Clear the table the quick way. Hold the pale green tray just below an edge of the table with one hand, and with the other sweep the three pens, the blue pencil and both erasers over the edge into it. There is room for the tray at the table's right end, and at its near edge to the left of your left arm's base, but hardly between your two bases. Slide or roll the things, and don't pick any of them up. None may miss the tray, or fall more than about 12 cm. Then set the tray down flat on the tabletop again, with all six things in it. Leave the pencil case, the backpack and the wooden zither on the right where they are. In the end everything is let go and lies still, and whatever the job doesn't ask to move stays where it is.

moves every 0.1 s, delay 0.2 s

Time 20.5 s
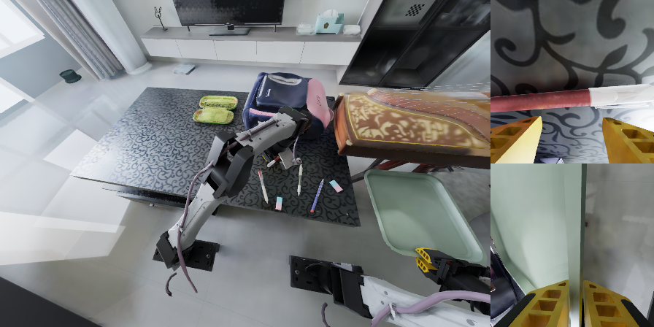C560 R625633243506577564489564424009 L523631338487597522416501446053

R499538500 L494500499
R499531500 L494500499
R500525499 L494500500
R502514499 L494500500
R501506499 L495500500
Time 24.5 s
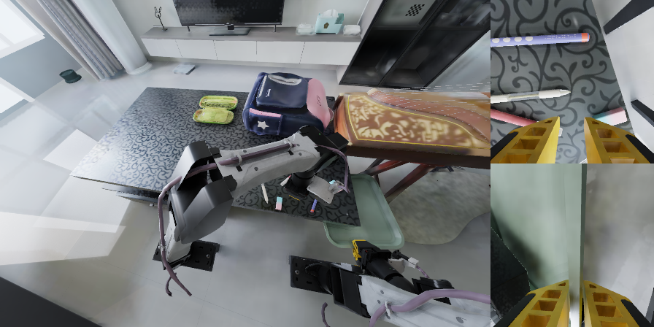C560 R591650249499577564499564423009 L539616289516598493445503417019

L494504476496506498500
L497505479496506498500
L498507481496505498500
L497508481496505499500
L498507482496504499500
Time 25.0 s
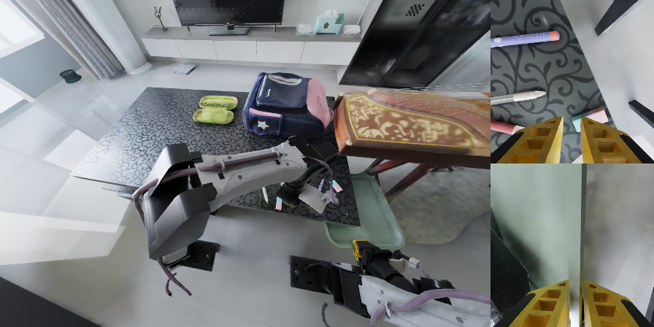C560 R592650249499577564499564423009 L533618283518598490441502420014

L500505483497504498500
L500505483497504498500
L499505483496504498500
L499506484496504499500
L501504486497504499500
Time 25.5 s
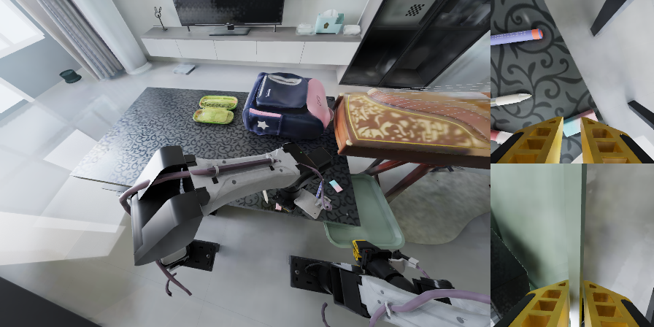C560 R592650249499577564499564423009 L531621280519598488439502421014

L503503488497503499500
L504501489497503499500
L504501489497502499500
L504501490497502499500
L504502490497502500500
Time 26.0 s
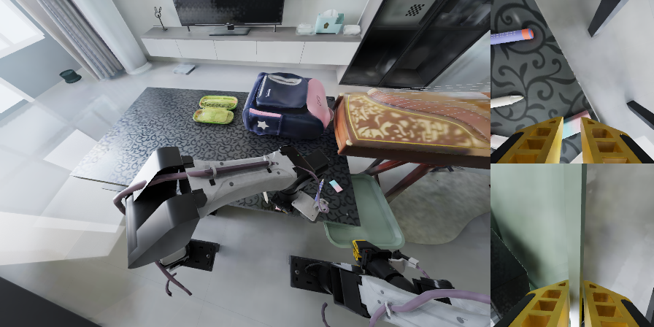C560 R592650249499577564499564423009 L530621279519597487438502422014

L504502491
L503502494
L501502498
L501502500
L500502501
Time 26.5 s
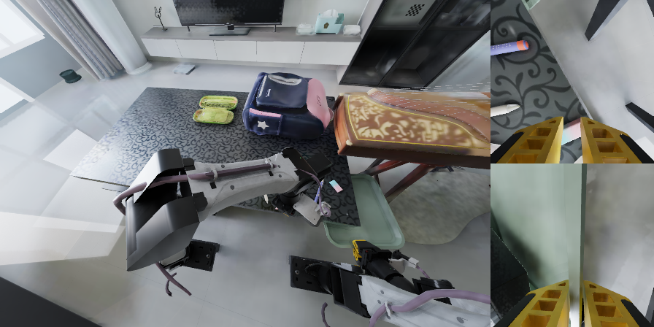C560 R592650249499577564499564423009 L531621276520597485436501423014

L500502501
L500502501
L500502501
L501502501
L501502501
L502500501
L501499501
hold
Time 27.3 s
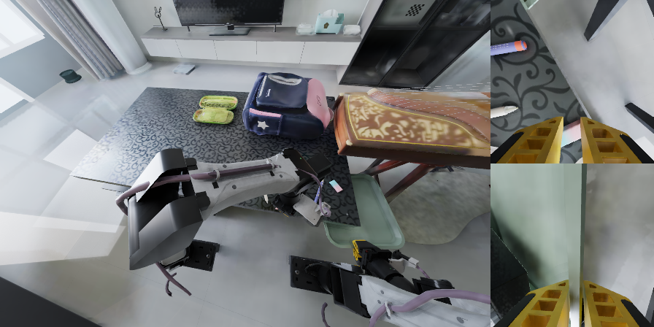C560 R592650249499577564499564423009 L531622276519597484436500423014

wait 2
L501511501501501500500
L502521501501502500500
L500528500
L495532498499503502500
L492525496499503503500
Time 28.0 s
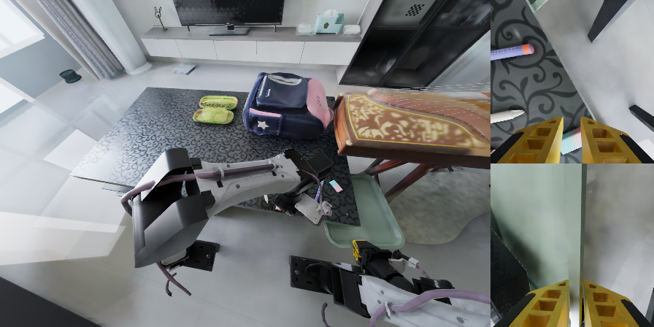C560 R592650249499577564499564423009 L533624277521597485436502423014

L492518496499503502500
L493511497500503501500
L493509497500503501500
L493508497
L493508497
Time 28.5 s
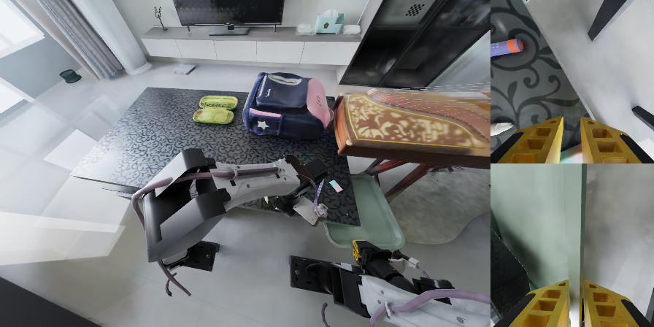C560 R592650249499577564499564423009 L533629277520597485435502424014

L494508497
L493508497
L492506502
L491503508
L483500519500505500500
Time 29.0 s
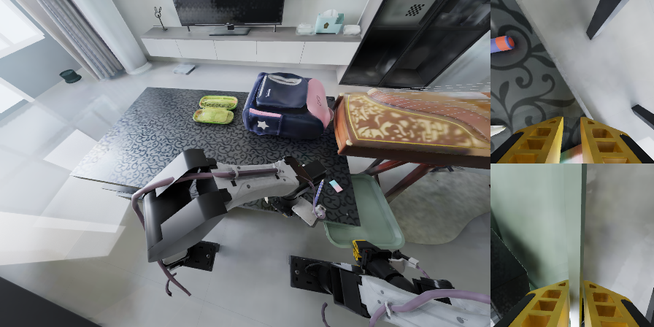C560 R592650249499577564499564423009 L532631277519597484434501425014

L475500528500510500500
L477499525500509500500
L474499528501510501500
L470500532502511502500
L465501540503511502500
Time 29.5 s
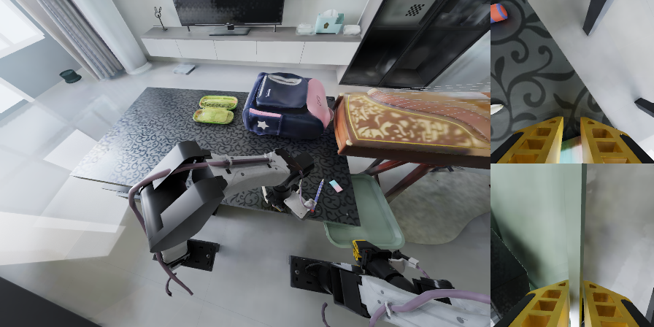C560 R592650249499577564499564423009 L527631282520596480428500430014

L474501533504509501500
L476501533504508501500
L476499533503506501500
L472499540503504501500
L478500535503502501500
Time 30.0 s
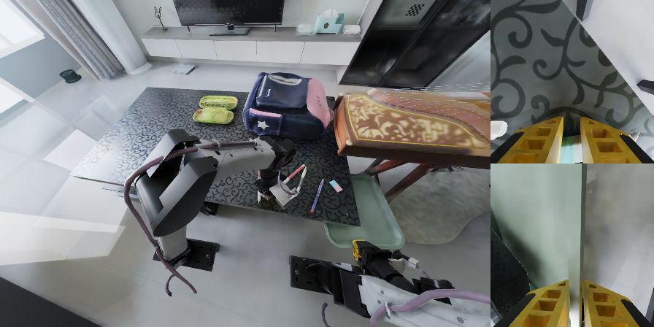C560 R592650249499577564499564423009 L517631292517596478422500438014

L483499530503502501500
L485498526503503501500
L489492520503502501500
L493486514
L499473508
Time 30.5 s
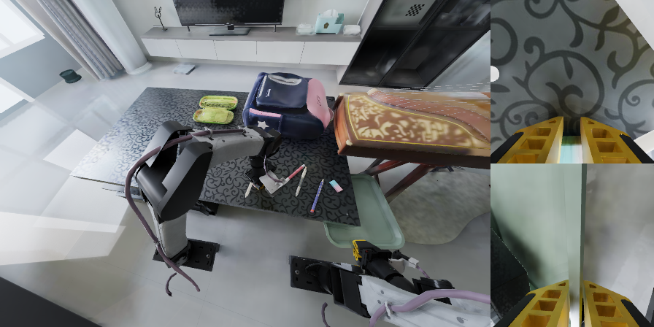C560 R592650249499577564499564423009 L509632302516596478420500440014

L503460507
L500464511508492501511
L495471514512485503511
L488477514514478506514
L484483511513475509509
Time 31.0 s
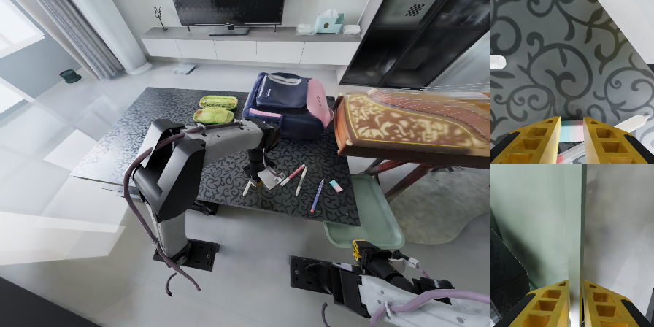C560 R592650249499577564499564423009 L507625303513597478421497439022

L481487509512474511512
L482488509512473512508
L482489509512473512512
L482489510512472512509
L480490509511472513511
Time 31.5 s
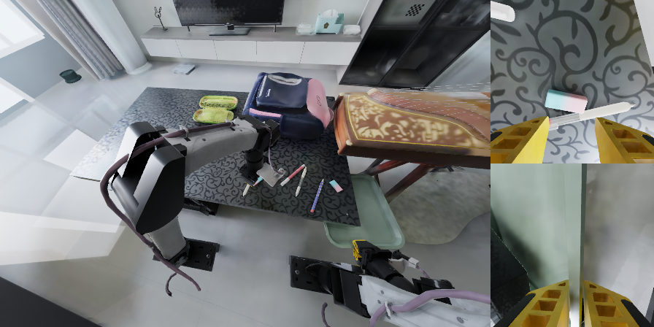C560 R592650249499577564499564423009 L502622306505600492440497420042

L480491509511472513507
L480492508509473513500
L483493508509475512500
L487494508508480510500
L491496509507482509500
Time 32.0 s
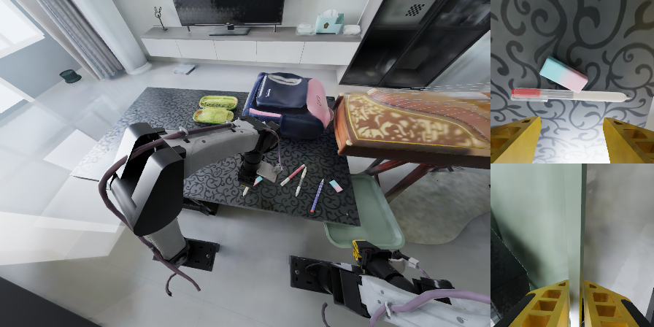C560 R592650249499577564499564423009 L496622307490599500467497406055

L492497510506484509500
L493497510506484508500
L494496510506486507500
L495496509506488506500
L496496509506490505500
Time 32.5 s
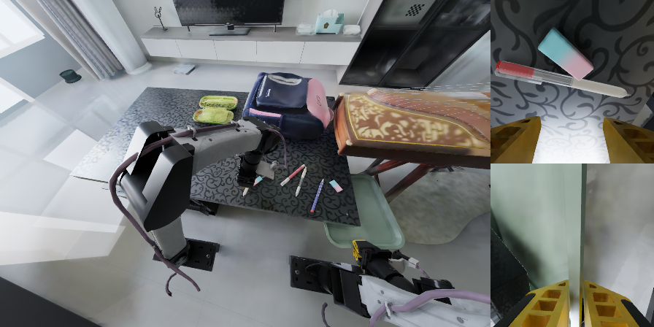C560 R592650249499577564499564423009 L492623308479598500486497401055

L497495509505493504500
L499494508505495502500
L500494508504496502500
L500494508504497501500
L500494508504498501500
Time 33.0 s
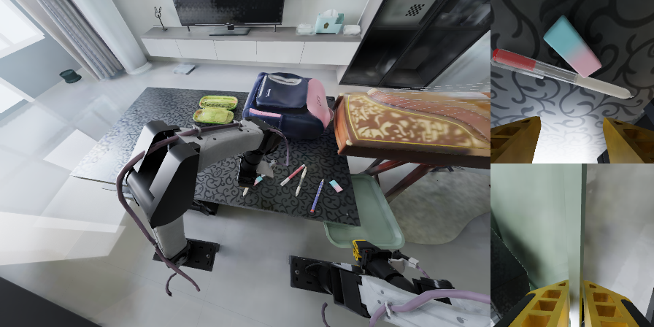C560 R592650249499577564499564423009 L491623308475597499494498400055

L499495506503498501500
L499496504
L499498502
hold
hold
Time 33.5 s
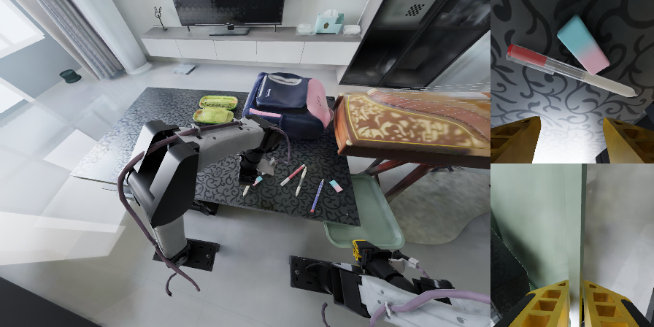C560 R592650249499577564499564423009 L491622310474596502496501400055

hold
L487499493500498500494
L474499486500496500494
L473499485500496500500
L481496492502496498500
L492505497502497498500
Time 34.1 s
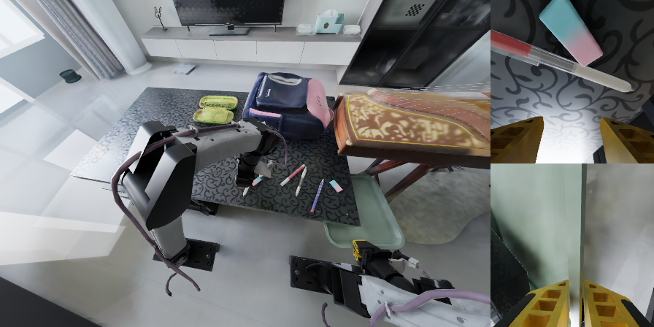C560 R592650249499577564499564423009 L487623307471596499498499400050

L495515496
L496521495
L496524494
L496521494
L496518493
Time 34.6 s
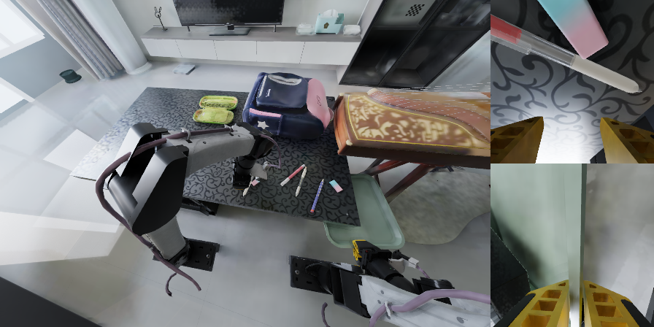C560 R592650249499577564499564423009 L485626306474596502501502400050

L496512493
L496509494
L496507494
L496507494
L496507494
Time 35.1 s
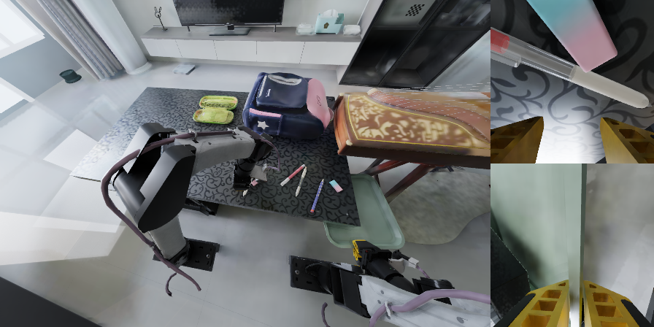C560 R592650249499577564499564423009 L485629306473596501502502400050

L496507494
L501505495
L506503497
L521501499500497499500
L536498501500494499500
L537496503501494498500
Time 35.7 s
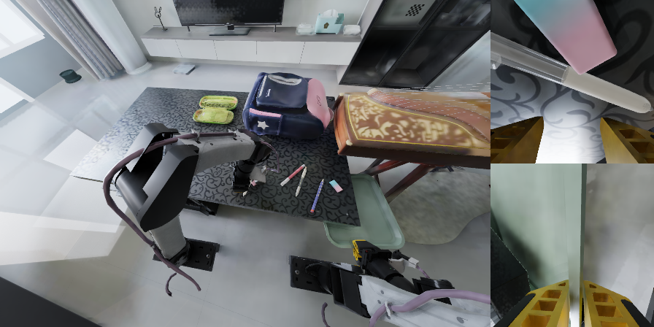C560 R592650249499577564499564423009 L484631305471596500503501400050

L540496503501493497500
L542496502501492497500
L550496503501492497500
L539496500500494497500
L539496501501495491500
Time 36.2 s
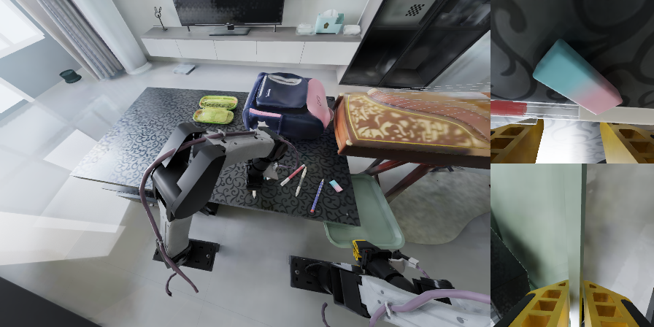C560 R592650249499577564499564423009 L497632307470595499509502400050

L542495502501497487500
L551494504501498484500
L542496502500499487500
L535497500499507488500
L532497501499515489500
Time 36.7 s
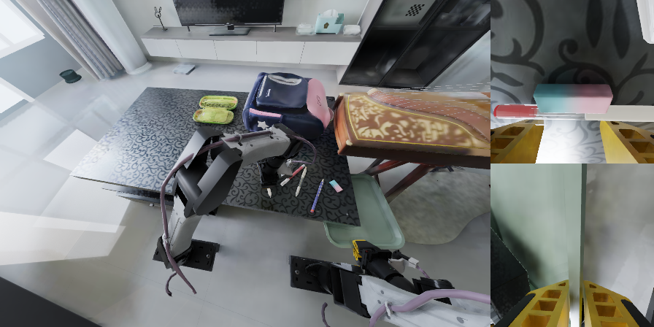C560 R592650249499577564499564423009 L511631309479598500514503401050

L536496502499523488500
L539496500499527488500
L542496497498529487500
L545496494497529486500
L550495489496525485500
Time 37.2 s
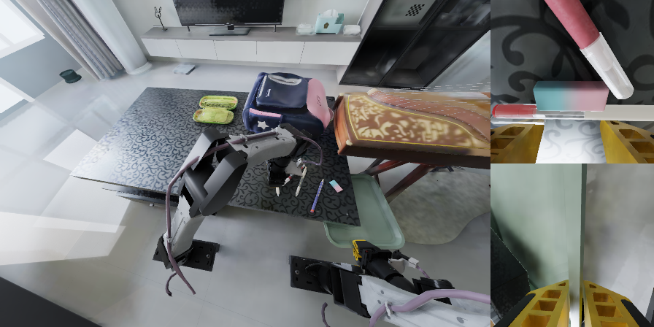C560 R592650249499577564499564423009 L521632310491600502498502400050

L553494485495521485500
L555494482495517485500
L544494485496513487500
L543494484496507487500
L546495483495503486500
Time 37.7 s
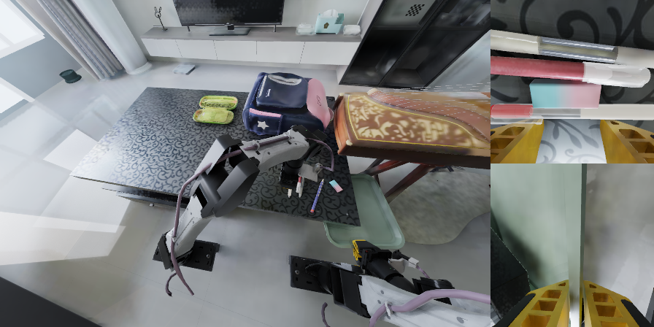C560 R592650249499577564499564423009 L537632307506600500474501403050

L552495480495499485500
L542494481495499488500
L541495481494499488500
L545495482494499486500
L551495481493500484500
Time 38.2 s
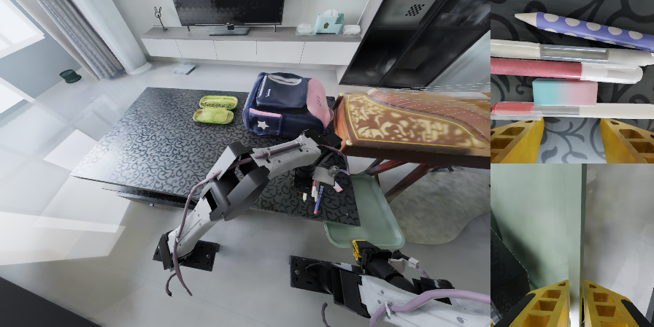C560 R592650249499577564499564423009 L551632303519598497473502404050

L540496481494501488500
L540496479493501488500
L544495479493501487500
L550496478493502485500
L539496479494502488500
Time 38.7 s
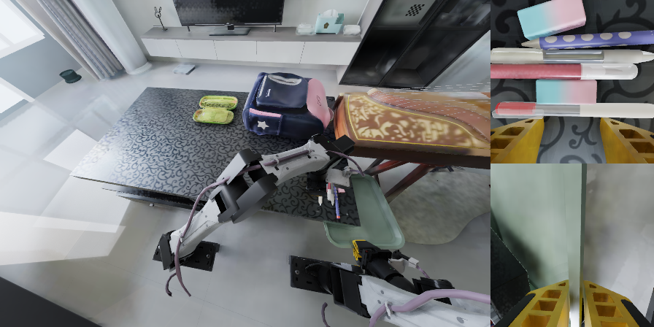C560 R592650249499577564499564423009 L565632300534594494475503403050

R508500500500502500492 L539496478493502488500
R517500500500505500492 L542496478493502487500
R525500500500507500492 L549496477493503484500
R520500500500506500492 L537497478494503488500
R520500500500506500492 L536497477493503488500
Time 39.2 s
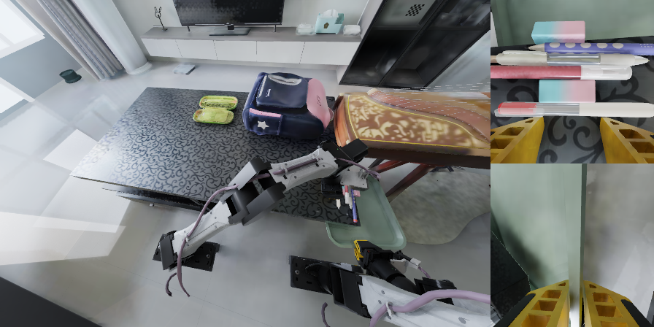C560 R594651248500577564497564423009 L581631296549587491476503403050

R521500501500506500492 L540497477493503487500
R525499501500506499492 L544496477493503485500
R520499500500505499492 L532497478494503489500
R512499500500504499492 L523497480495503491500
R506499501 L520495484495502492500
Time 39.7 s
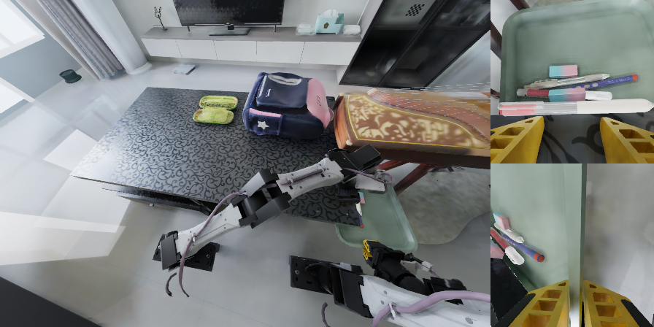C560 R602651248504577563491563423009 L596631292563576487476503403050

R504499501 L514488487495502491531
R504499501 L509480488495503491531
R504499501 L502477489495503493515
R503499501 L499470490496503494500
R502499501 L500467492497503493500
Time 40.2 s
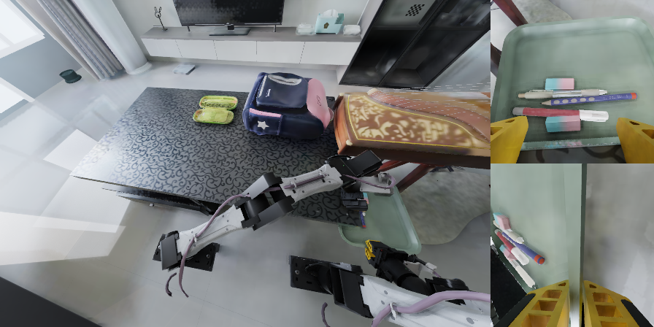C560 R603651248506577563488563423009 L602632289570569484477501403080

L501464494498503493500
L502461496498503492500
L503458497499502491500
L503456496499502491500
L503457496499502492500
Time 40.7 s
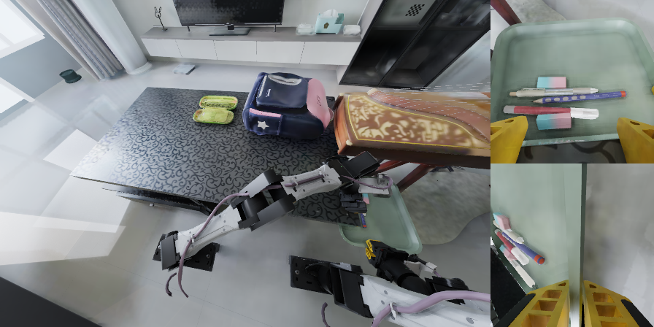C560 R604651248506577563489563423009 L601632287571567481476498403080

L504460496499503493500
L504464497500503493500
L504466497500503493500
L504467498500502493500
L504467498501502494500
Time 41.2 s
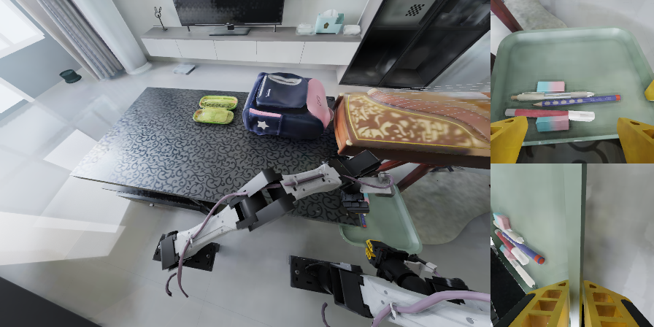C560 R604651248506577563489563423009 L601629287573566480475498403080

L503470498501502495500
L502479499500501496500
L501490499
hold
L500503501
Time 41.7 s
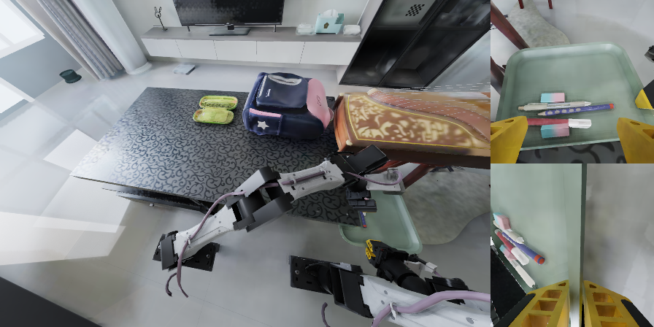C560 R604651248506577563489563424009 L602621286576562479474499404080

L500503501
L500503501
L500503501
L500503501
L500503501
L500503501
L500503501
L500503501
R511500496 L488495505500497502500
R523500493 L476486508499493504500
R534501490 L466476512499490505500
R524504492 L476469513501491502500
R520505491 L475467514502490501500
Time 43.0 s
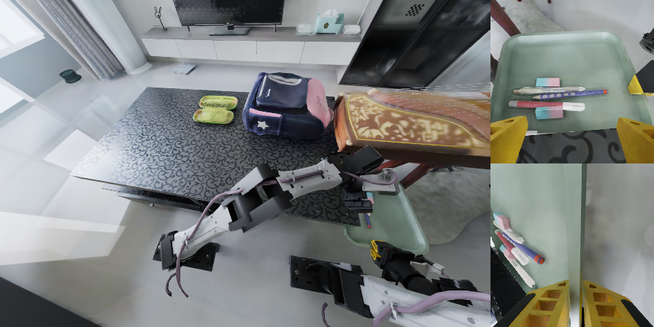C560 R609650248508577563490564423009 L597622286574564479476496403080

R521505490501499504492 L469476512501489504500
R530506488 L461483512500488506500
R525505489 L471486511500490505500
R516505491 L470486512500490504500
R508505494 L464489510500489505500
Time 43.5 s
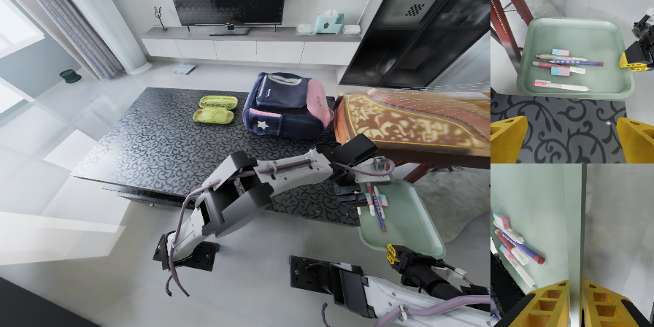C560 R621650245507577563490564424009 L585611289573567487488495401080

R504496495 L457492509499488507500
R502484495 L456490511500487506500
R501472496 L455491511500487506500
R506461495 L453494510500487507500
R511455494499500494492 L453496510499487507500
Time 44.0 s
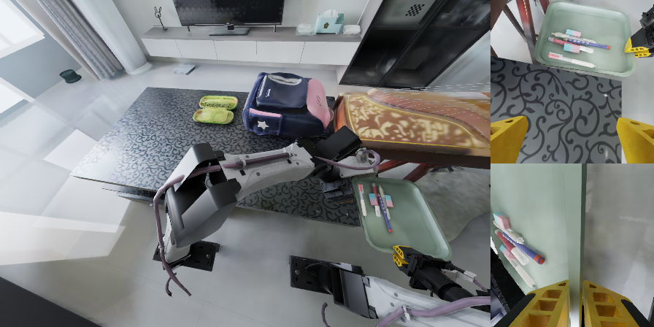C560 R622647244503577564487564424009 L570606292570571495501492400080

R511467494499500495492 L465499508500490506500
R507469495499500496492 L465499508500490506500
R504469495 L460501507499489507500
R504462495 L453500507499488508500
R509469494499500496492 L464498508500490506500
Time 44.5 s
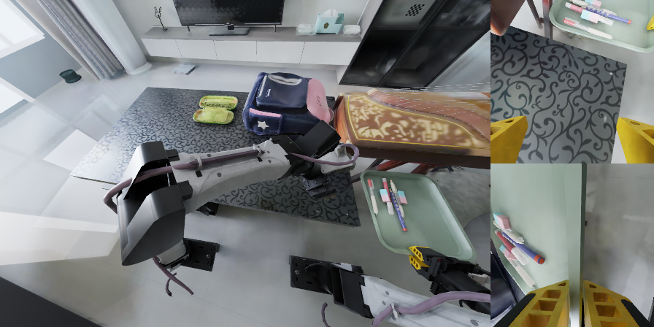C560 R623633244504577564488564424009 L555603295566575503514491401080

R508482495499500496492 L465498507500490506500
R503493496 L461501506499490507500
R486497499 L453502507499488508500
R472497503 L452499509499488508500
R460498506 L452498508499488508500
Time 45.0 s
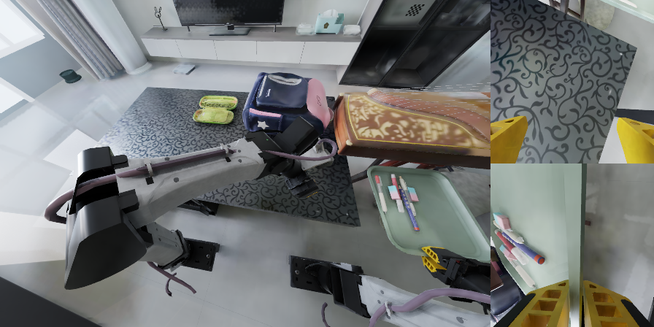C560 R624625244506577564490564424009 L540601297560579509527490404080

R468502505 L465500507500491506500
R469503505 L464501506500491506500
R465504506 L459503505499490508500
R457504509 L452502506498488509500
R468503507 L465501506500491507500
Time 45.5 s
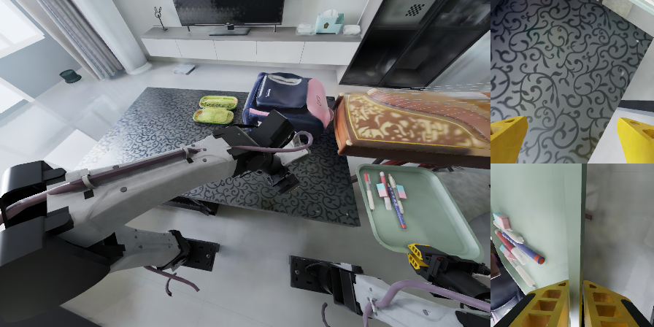C560 R612623246508577564491564424009 L524599299554583515540491409080

R477504505500492503492 L465501506500491506500
R482505503500485504492 L460504504499491508500
R482505505499478503492 L452503505498489509500
R488503506499474500492 L452501506499489508500
R493501508499473497492 L453501506499489508500
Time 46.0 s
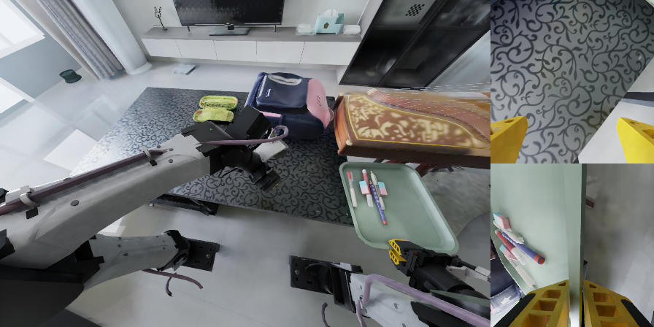C560 R600624249501576565495565424009 L509597301546586520552492415080

R493502509499473497492 L452502505499490509500
R491503512498472498492 L452502505499491509500
R490503514498473499492 L452502505499491509500
R490504517498473499492 L452501505499492509500
R489504519498474500492 L453502504499492510500
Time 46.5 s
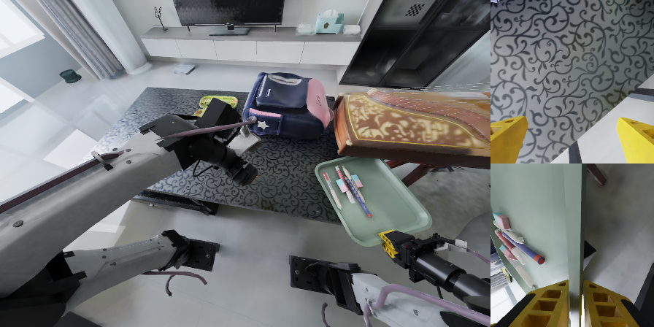C560 R597623255481576562521565427009 L491594304537590524566493426080

R488504521498474501492 L453501504499493510500
R488503522498474501492 L453500505499493510500
R488503524498475501492 L457499505499494509500
R488504526498475501492 L463498505500495508500
R486504528497475502492 L477497504501499506500
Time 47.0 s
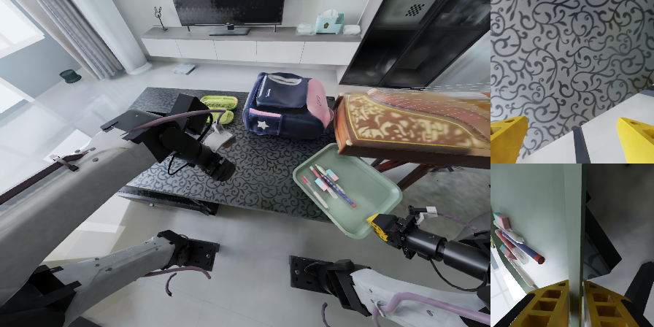C560 R592623265462576552547564439009 L472594306525593526578496437080

R485504529497475502492 L488496503501501505500
R484505529497476502492 L494496502501502504500
R485506529497477501492 L495496502501502503500
R484510529497477501492 L496496502501502503500
R484513529497478501492 L496496502501502503500
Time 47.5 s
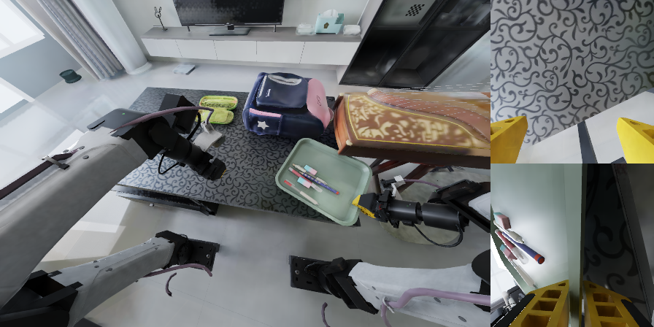C560 R587623280447576536564564459009 L466594306521594526580499440080

R484518525496480501492 L497497503
R485521523496482501492 L498499502
R492522512496488501492
R498523503496493500492
R503518497496497499492
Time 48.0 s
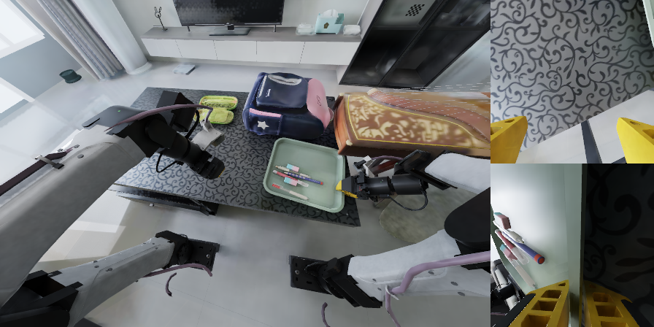C560 R579627294438576521573565478009 L465592307519594527579501439080

R504513495496498499492
R502510493496498500528
R502509494496498501528
R502510493496498500519
R503511492495497499500
